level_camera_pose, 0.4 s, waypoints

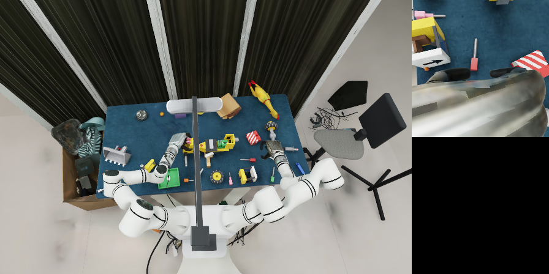R 307 1243 538, -55 83 9, 5 -7 100, 29, tips -6 90 123, -20 115 148, -18 82 83, -33 77 73, -53 77 67. L -89 1255 589, 69 72 6, -8 0 100, 45, tips -4 87 143, 13 127 161, 19 77 104, 39 77 99, 54 76 80. Camera 1356, 0 89 45, 100 0 0
R577811384445583509505493600029t500500500i500500500m500500500r500500500l500500500 L478814397569572506492500600045t500500500i500500500m500500500r500500500l500500500

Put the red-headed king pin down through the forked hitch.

R573829382457590505512501599038t500499501i500501500 L478814397569572506492500600000t500499501
